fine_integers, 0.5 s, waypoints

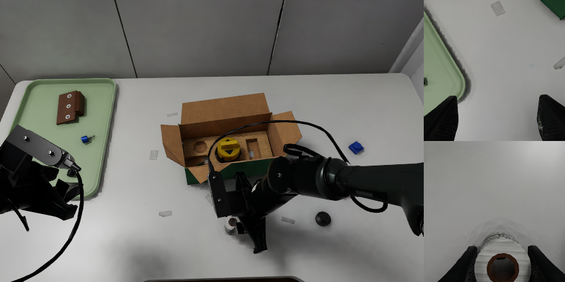R 199 -52 41, -7 38 -92, 98 19 0, 33. L 226 248 209, 49 -29 -82, -51 -86 -1, 52. Camera -1 -2 698, 53 -1 -85, -2 -100 0
19893,-5220,4077,-17967,-21738,-3611,3329,22628,24797,20902,27550,-7666,8667,5183

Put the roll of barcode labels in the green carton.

24445,-3672,19671,-20806,-19414,-4228,2242,22644,24816,20915,27554,-7669,8673,5210
